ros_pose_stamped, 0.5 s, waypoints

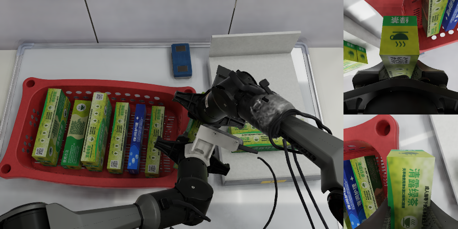R 346 -77 146, 25 18 -95, -33 -91 -26, 26. L 287 -55 144, 74 -8 -66, 33 91 26, 34. Camera 7 0 868, 43 -1 -90, -3 -100 0
right_pose: {position: {x: 0.3458, y: -0.0774, z: 0.1456}, orientation: {x: -0.971, y: 0.184, z: -0.107, w: 0.113}}
right_gripper: {position: 0.0261}
left_pose: {position: {x: 0.2866, y: -0.0553, z: 0.1439}, orientation: {x: 0.209, y: 0.887, z: 0.051, w: 0.408}}
left_gripper: {position: 0.0339}

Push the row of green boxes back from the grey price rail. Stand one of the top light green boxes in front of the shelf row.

right_pose: {position: {x: 0.3475, y: -0.0765, z: 0.1467}, orientation: {x: -0.970, y: 0.184, z: -0.110, w: 0.114}}
right_gripper: {position: 0.0096}
left_pose: {position: {x: 0.2848, y: -0.0553, z: 0.1462}, orientation: {x: 0.210, y: 0.888, z: 0.051, w: 0.407}}
left_gripper: {position: 0.0551}
